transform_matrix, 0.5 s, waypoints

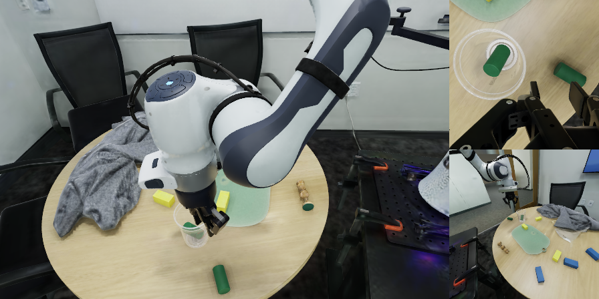R 553 258 155, -4 -8 -100, -87 49 -1, 39. Camera 405 574 651, 23 -73 -64, -96 -27 -3
matrix: -0.486 -0.873 -0.040 0.553 -0.869 0.488 -0.084 0.258 0.093 -0.006 -0.996 0.155; gripper: 0.039

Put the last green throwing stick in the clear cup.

matrix: -0.098 -0.995 -0.035 0.531 -0.938 0.104 -0.330 0.298 0.332 0.001 -0.943 0.129; gripper: 0.038
